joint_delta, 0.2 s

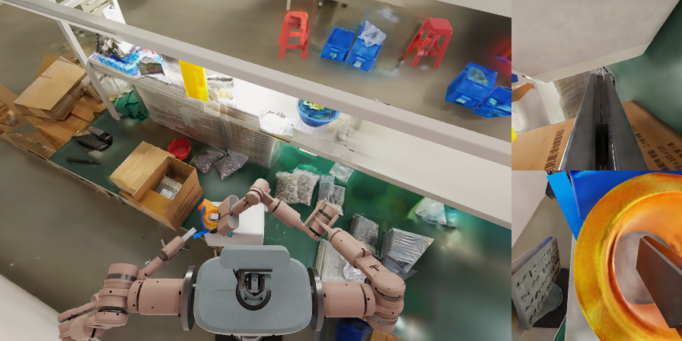R joints -37 109 38 -62 51 78 -33, 359 180 225, -2 55 -83, 100 4 0, 55. L joints 94 48 -32 -90 -51 -30 127, 376 296 105, 78 -60 -18, 1 30 -95, 0. Camera -127 14 1442, 55 -2 -84, 1 -100 3

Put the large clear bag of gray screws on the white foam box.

R500500500500500500500501
